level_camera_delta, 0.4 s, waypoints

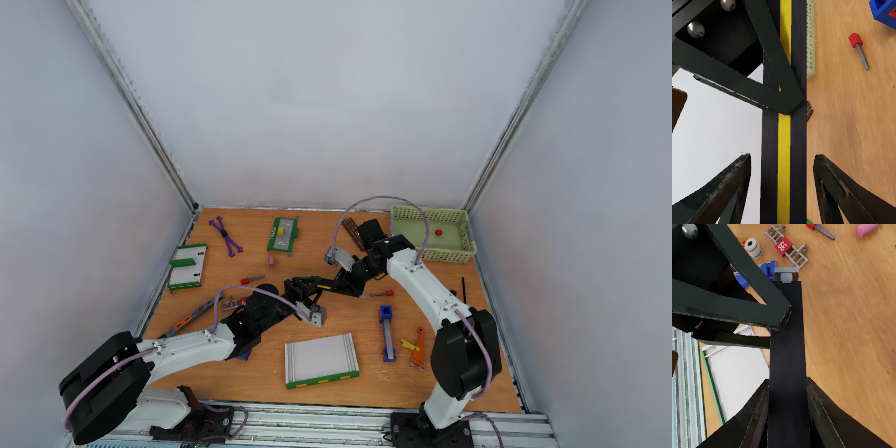R 0 711 357, -67 74 -4, 29 32 90, 20. L -49 713 362, 72 25 64, -1 93 -35, 43. Camera 895, 0 77 63, 100 0 0

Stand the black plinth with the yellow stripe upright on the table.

R498498498499500501480 L476494479500499501501
